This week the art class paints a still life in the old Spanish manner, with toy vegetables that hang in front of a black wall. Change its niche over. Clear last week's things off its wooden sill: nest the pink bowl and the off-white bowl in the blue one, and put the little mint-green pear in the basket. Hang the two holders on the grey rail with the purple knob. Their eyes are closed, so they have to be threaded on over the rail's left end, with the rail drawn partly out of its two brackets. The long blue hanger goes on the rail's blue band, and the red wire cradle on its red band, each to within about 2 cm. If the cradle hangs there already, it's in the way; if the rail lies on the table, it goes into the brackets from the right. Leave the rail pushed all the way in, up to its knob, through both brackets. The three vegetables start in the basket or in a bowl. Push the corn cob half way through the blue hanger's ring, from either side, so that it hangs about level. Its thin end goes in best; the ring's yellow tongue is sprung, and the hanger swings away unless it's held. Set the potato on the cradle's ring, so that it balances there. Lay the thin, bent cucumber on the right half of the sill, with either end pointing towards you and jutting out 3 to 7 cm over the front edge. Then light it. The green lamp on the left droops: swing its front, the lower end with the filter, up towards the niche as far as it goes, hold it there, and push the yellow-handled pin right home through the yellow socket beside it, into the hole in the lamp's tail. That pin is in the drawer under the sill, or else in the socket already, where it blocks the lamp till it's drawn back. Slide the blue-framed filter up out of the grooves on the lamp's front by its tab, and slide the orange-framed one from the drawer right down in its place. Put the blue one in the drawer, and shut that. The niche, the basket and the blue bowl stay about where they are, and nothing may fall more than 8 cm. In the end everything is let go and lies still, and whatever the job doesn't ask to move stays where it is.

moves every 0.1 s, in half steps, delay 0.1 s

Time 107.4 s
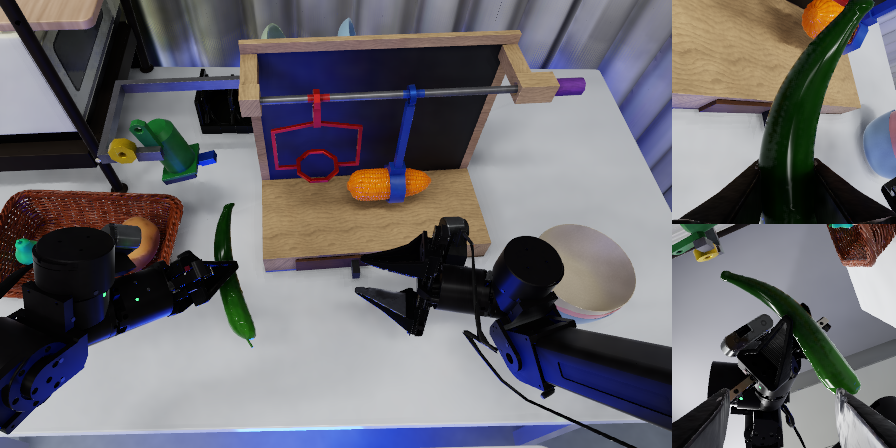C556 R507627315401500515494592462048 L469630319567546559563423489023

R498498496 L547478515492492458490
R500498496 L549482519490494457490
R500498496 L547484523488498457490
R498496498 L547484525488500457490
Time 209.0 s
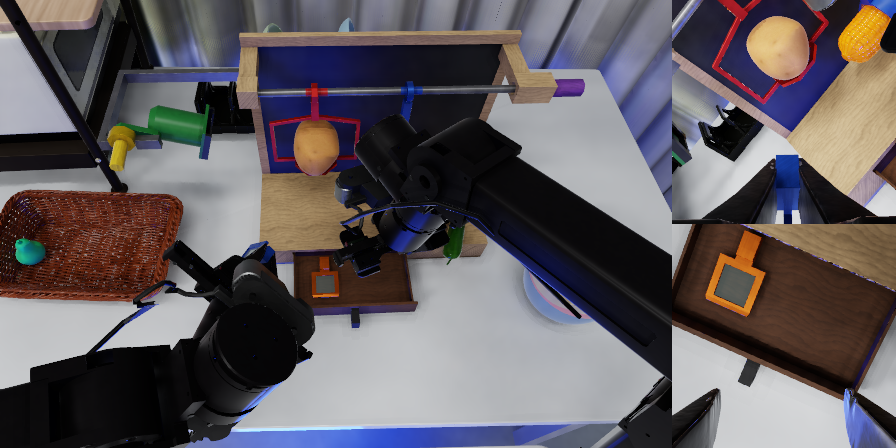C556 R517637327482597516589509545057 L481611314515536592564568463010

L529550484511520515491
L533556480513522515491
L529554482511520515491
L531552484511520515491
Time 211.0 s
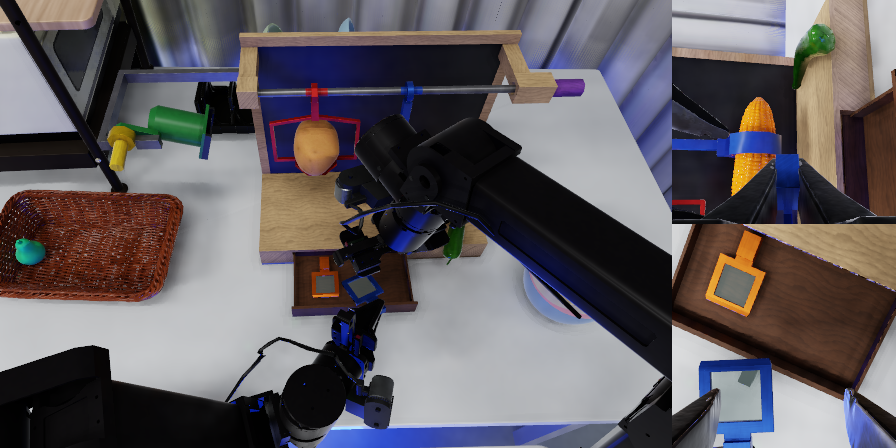C556 R517637327482597516589509545057 L517644316553514584501598482010

L518500507504508504491
L518502507504506504491
L516504505504506504491
L516504505504506504491
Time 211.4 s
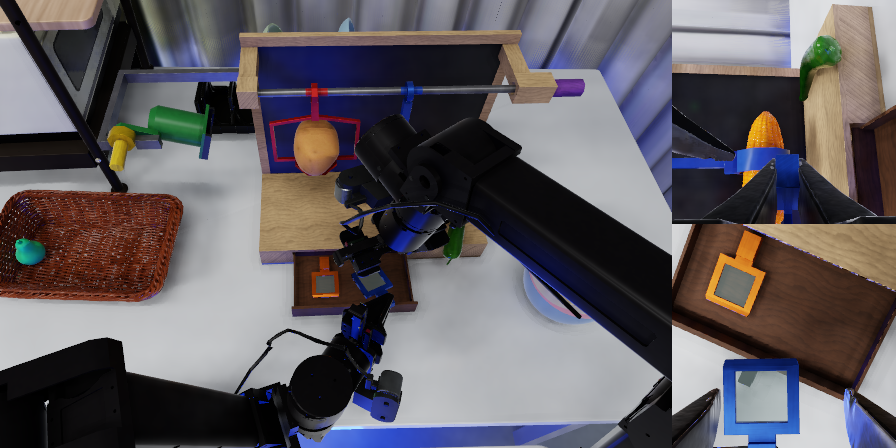C556 R517637327482597516589509545057 L520644318555513583498599486010

L516502507504506502491
L512502505502506500491
L506504498
L504502496
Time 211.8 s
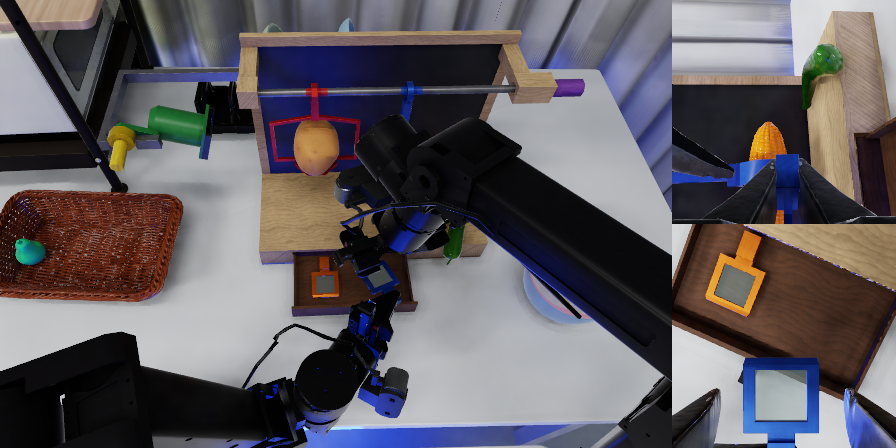C556 R517637327482597516589509545057 L522644319556512582496599488010

L502502496
L502504496
L502504496
L502502496
L502504496
L502504496
L502504496
L502504496
L502502496
L502504498
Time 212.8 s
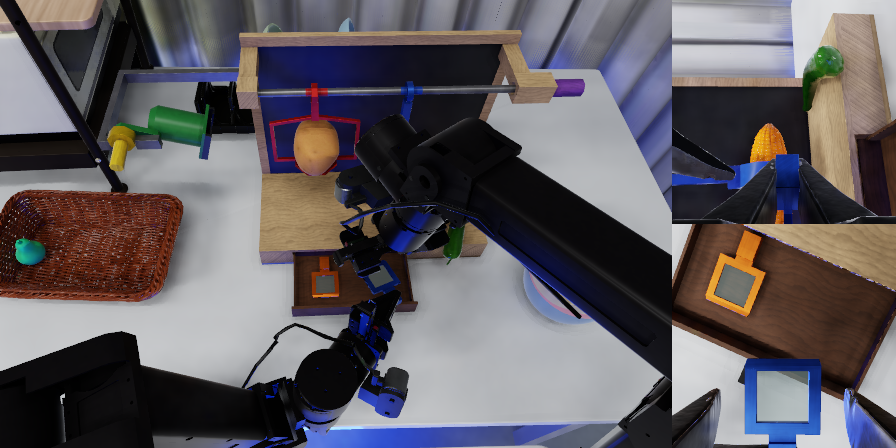C556 R517637327482597516589509545057 L522644319557512581496599488010

hold
hold
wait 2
R500512498
R502522496
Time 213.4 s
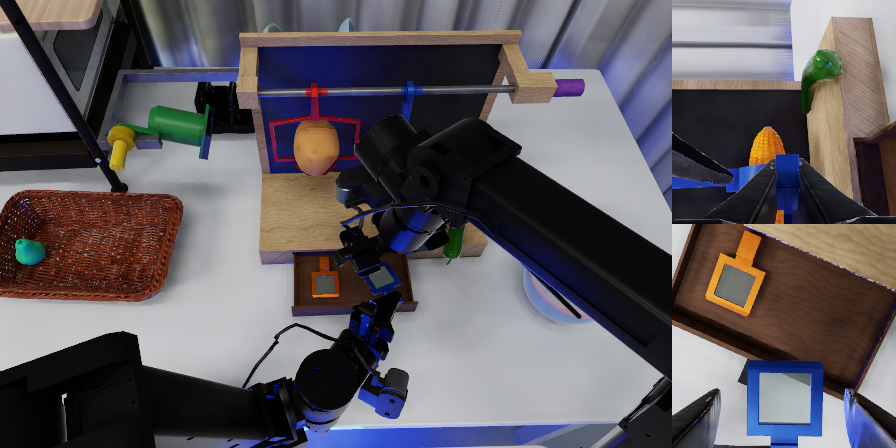C556 R517637327482597516589509545057 L522644319557512581496599488010

R500530496
R498526498502500500500
R496522500
R498512502
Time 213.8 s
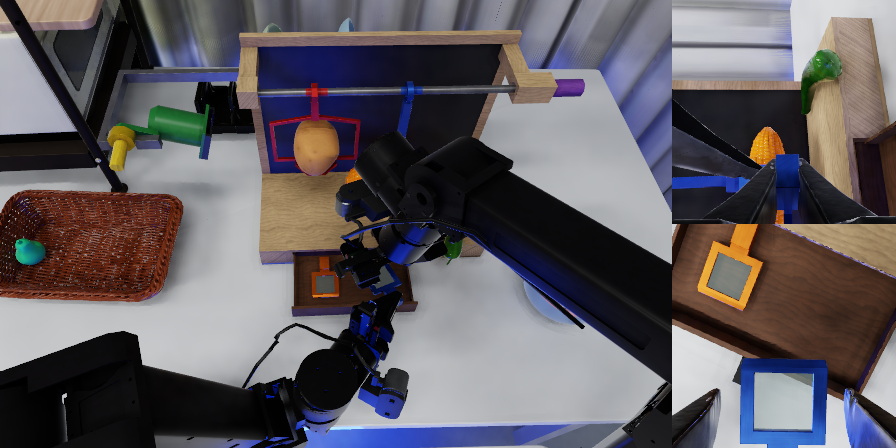C556 R517643325483597515589508545057 L522644319558512581496599488010

R498510504
R498510506
R498514506
R498512504
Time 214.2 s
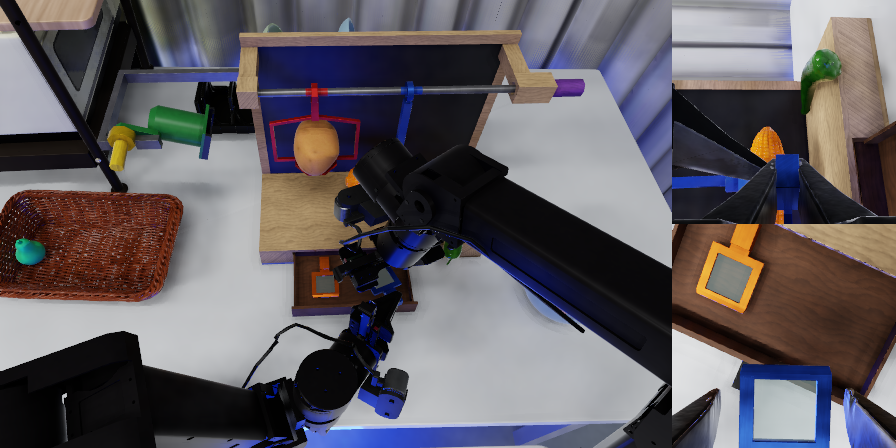C556 R517645325482597516589509546057 L522644319558512581496599488010

R498514504
R498516504
R498512504498502498474
R500508502498502498474
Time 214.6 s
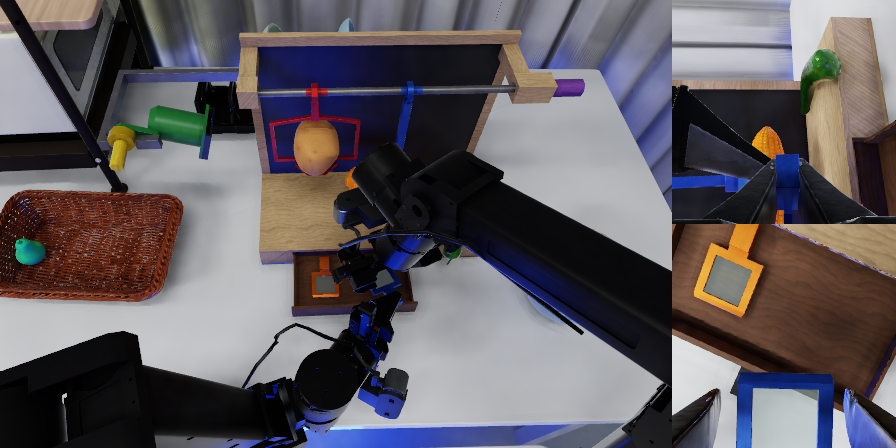C556 R517647326482597516589509546052 L522644319558512581496599488010

R500504502500502498484
R500502502500502500488
R500502502500502500488
R500502500500502500488
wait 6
L500498500500500500519
L500498500502500500519
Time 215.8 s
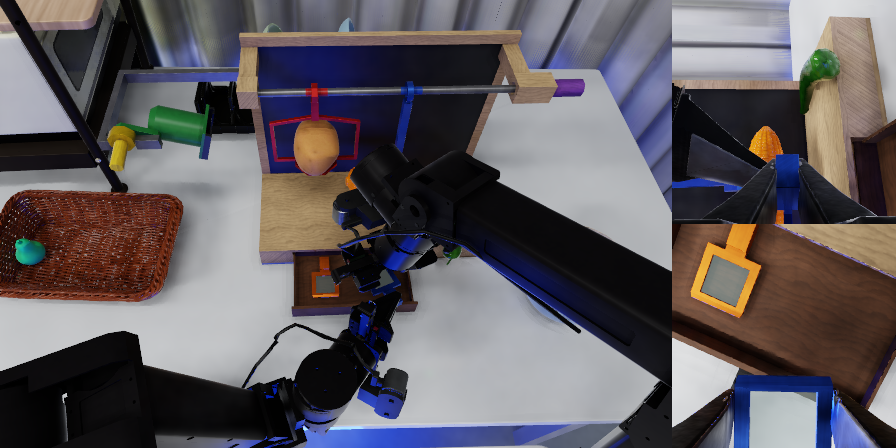C556 R517648326483597516589508545043 L522644319558513581496599487011

L500498500502500500515
hold
hold
hold
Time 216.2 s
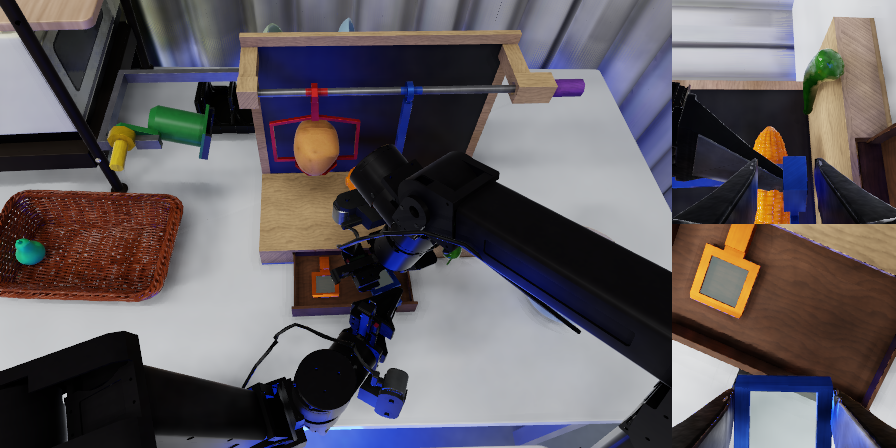C556 R517648326483597516589508544043 L522644319558512581496599488027

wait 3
L493500490
L485498481
R499508510500506498490 L476494469
R501516520502514498490 L470492460
R502528534502526496490 L472492464
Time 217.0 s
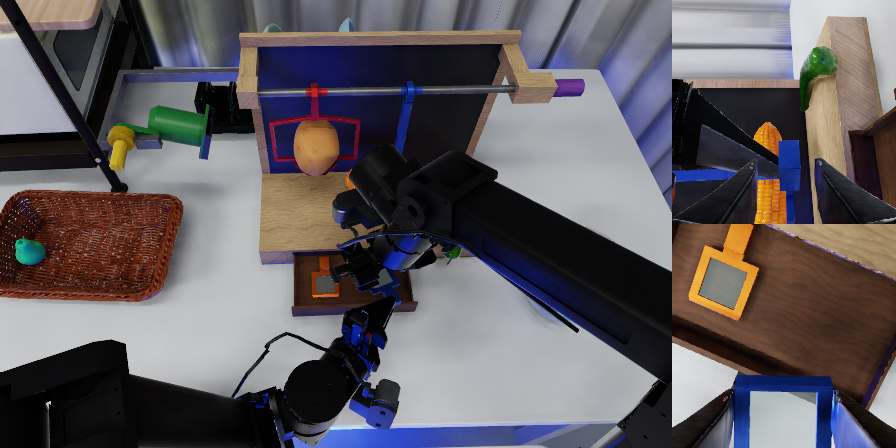C556 R516648327484597517590508543043 L519644314558512580496599488027

R502536544504534496490 L477494473
R503542548504540494490 L475494489490498499500
R503540550506540496490 L472494500482498501500
R503544546506536496490 L462496506470500500500
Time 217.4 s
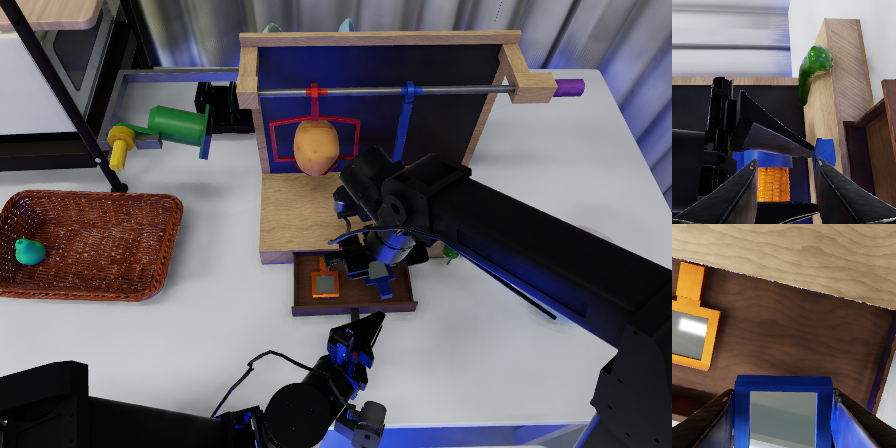C556 R517655334491597521597503526043 L515642309558514580496599486027

R502548542506532496490 L454504505460502502500
R500554528504522498490 L452506503454500501500
R501556516502514500490 L454508501452498501500
R502546508502508500490 L458506500452498499500
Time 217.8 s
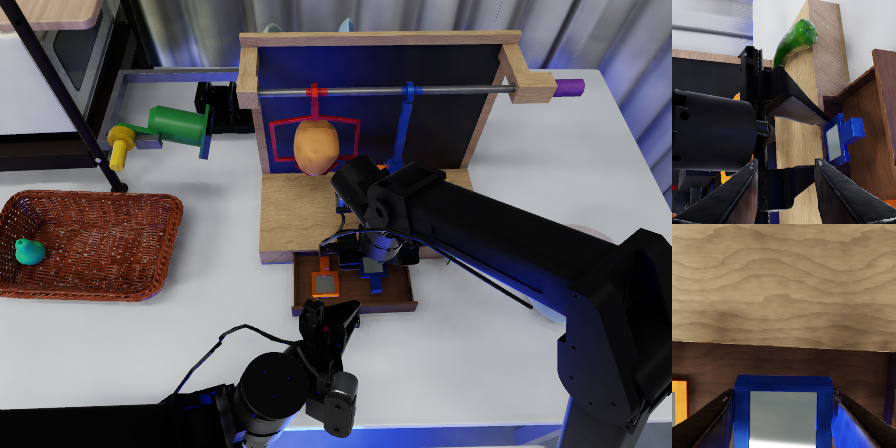C556 R517663340497597524599501511043 L507639311558528577497595468027

R502538506 L458504500452496497500
R500524504 L460502498452494495500
R502518502 L462500498452492495500
R502510502500502500514 L464498498452490493500
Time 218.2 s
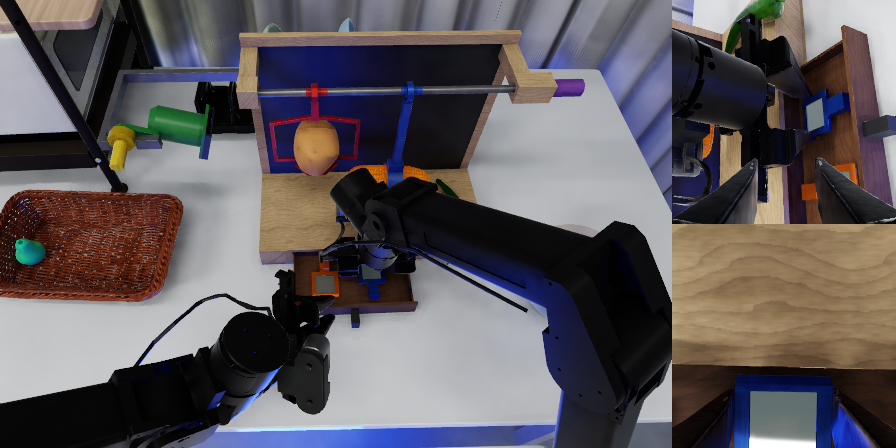C556 R517671341497597525600501509043 L499639312556549566500580440027

R502506502500502498513 L464498498454490491500
R502494500500502498510 L464498496455488489500
R500482498 L466496496457488490500
R481474487 L468494496457488490500
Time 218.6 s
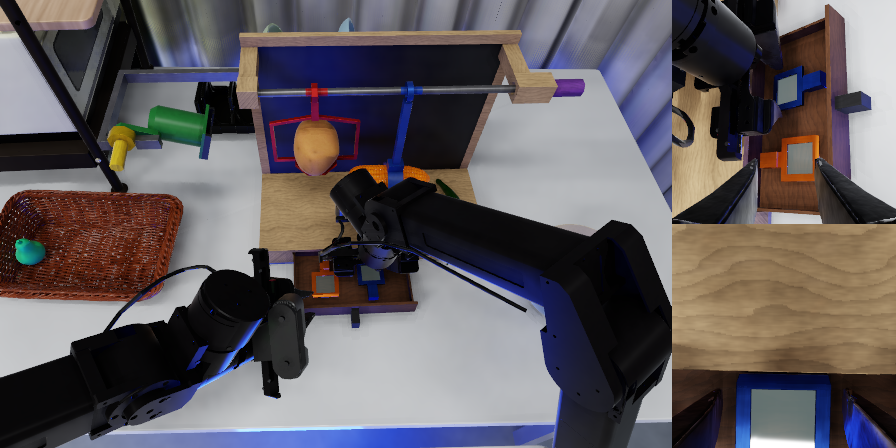C556 R516671341497597525600501508055 L492639312555563555509561421027

R463468478504502500500 L468492496457486488500
R444476469506502500500 L472492494461486488500
R438486467506504500500 L476494493465488488500
R446494471506506500500 L480494493470490490500
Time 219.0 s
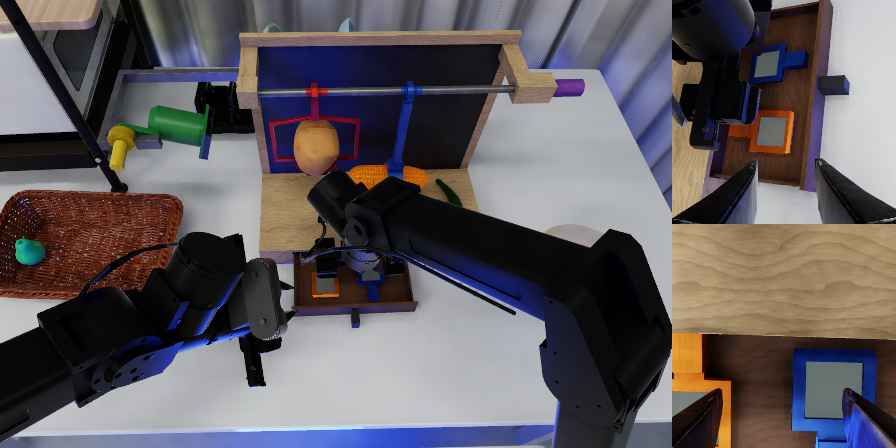C556 R508666337496596528600501509055 L486638313555571544520540410027

R453502473504506498500 L478492495469488488500
R457502478504506498500 L476490497465486486500
R475502487 L472490496461484484500
R494502494 L474490495459484484500
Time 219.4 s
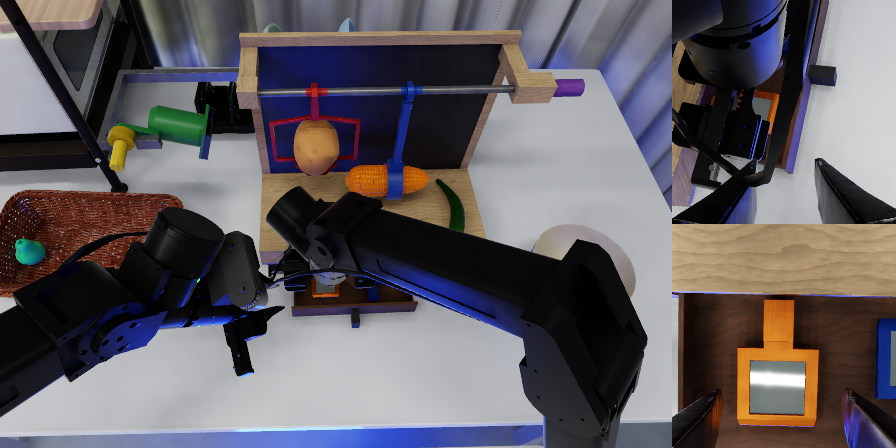C556 R498665332496595531600502509055 L481637313556575535531520407027

R506504500 L474490495459484484500
R506504502 L474490495461482484500
R506504502 L474490493461482482500
R506504500 L476488493461482482500
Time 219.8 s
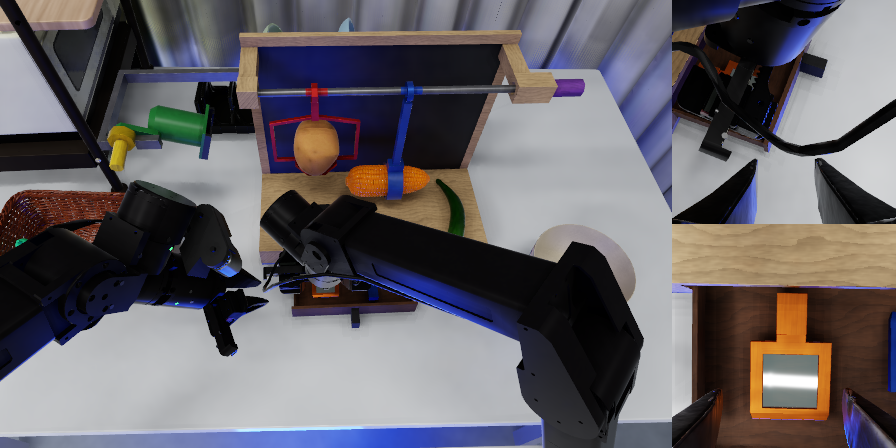C556 R497665332496595531600502508055 L476636314560576523542494410027

R506504500 L476488495463482482500
R506504500 L476486495463482482500
R504504500 L476486495463480480500
R504504500 L478486493463480480500
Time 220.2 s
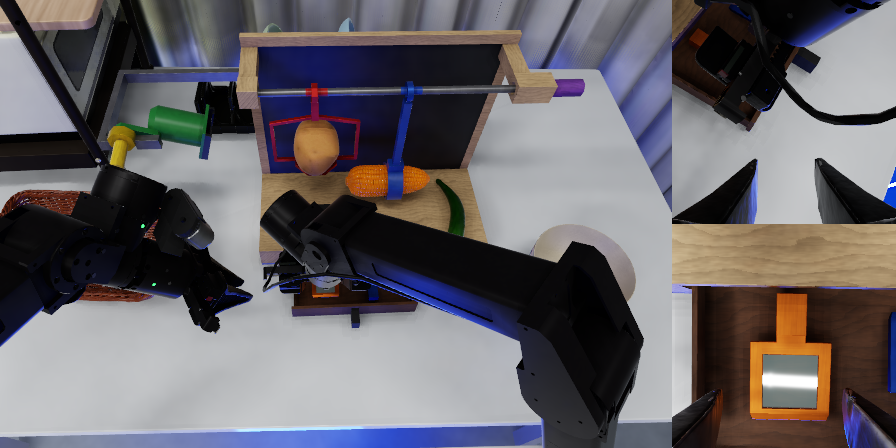C556 R497665332496595531600502508055 L471635314565574515552470420027

R504504500 L478486493463480478500
R504502500 L480486495467482480500
R504502500 L488488495477488485500
L492486494481490487500
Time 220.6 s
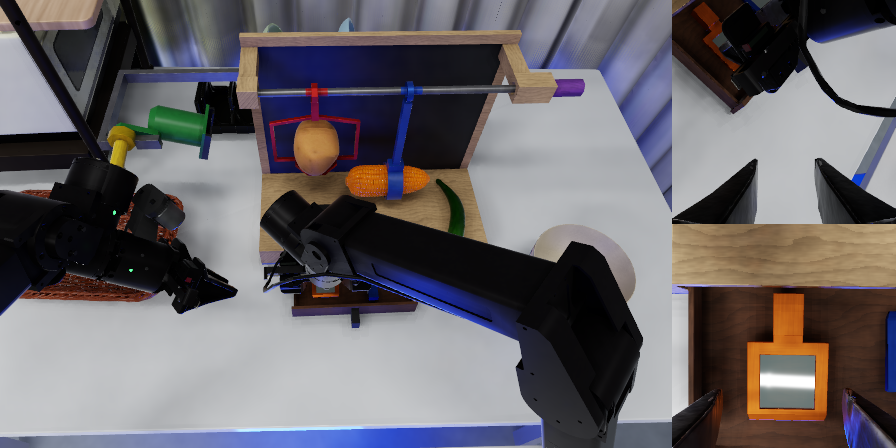C556 R498665332496595531600501507055 L467635314572569509557449435027

L490486495481490487500
L488486497479488487500
L492490496485492489500
L492488494487494489500
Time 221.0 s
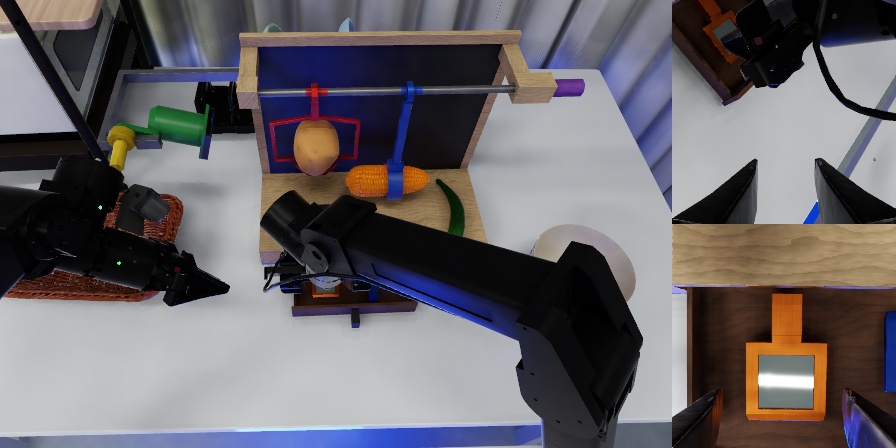C556 R498665332497595532600501507055 L464634314575565507558439446027

L492488496485492487500
L494490496488494491500
L500490496494498494500
L502490496
